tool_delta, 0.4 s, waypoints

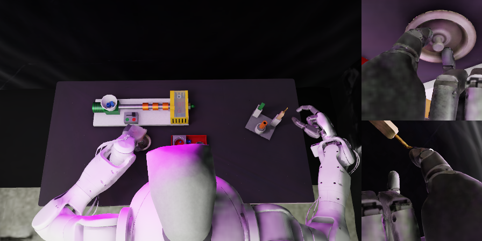R 474 1084 426, -74 45 50, -55 2 -84, 29, tips -50 -74 200, -47 -111 199, -28 -77 98, -6 -78 91, 12 -85 82. L -175 1247 361, 1 100 0, 0 0 100, 25, tips -46 80 195, -45 112 195, -26 79 99, -6 81 93, 13 86 83. Camera 1262, 0 94 35, 100 0 0

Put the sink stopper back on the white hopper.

R500500500500500500501t500500500i500500500l500500500 L500500502500500500475t504508497i502493497m500500500r500500500l500500500
